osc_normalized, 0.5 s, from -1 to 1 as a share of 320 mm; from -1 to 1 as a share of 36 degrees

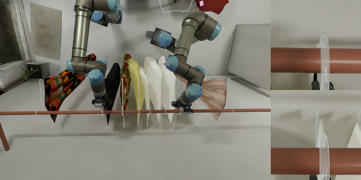R -369 -463 1045, -63 -22 -74, -34 94 1, 7. L -545 7 1047, -83 -29 -47, -33 94 0, 7. Camera -7 -1 2011, -33 -14 -93, 34 -94 2

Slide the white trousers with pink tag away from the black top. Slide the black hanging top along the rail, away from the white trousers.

[0.019, -0.057, 0.000, 0.000, 0.000, 0.000, 0.99, -0.029, 0.081, -0.002, 0.000, 0.000, 0.000, 0.99]
